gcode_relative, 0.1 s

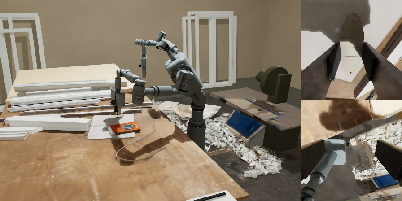R 446 -371 174, 0 0 -100, 1 -100 0, 87. L 603 304 60, 7 -8 -99, 59 -80 11, 36. Base. Head 24 58. Camera 278 2141 830, 4 -94 -34, -100 -4 0

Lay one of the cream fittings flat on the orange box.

T2 G91 G1 X-5.2 Y10.9 Z8.5 A0.0 B0.0 C0.0 S31.4
